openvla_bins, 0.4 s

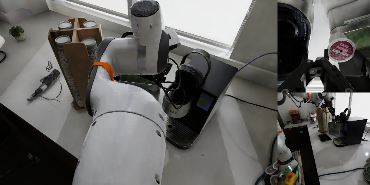R 70 -85 735, 16 34 93, -88 -38 29, 49. Camera 866, 0 -66 -75

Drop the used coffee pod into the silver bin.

102 121 166 145 119 106 101
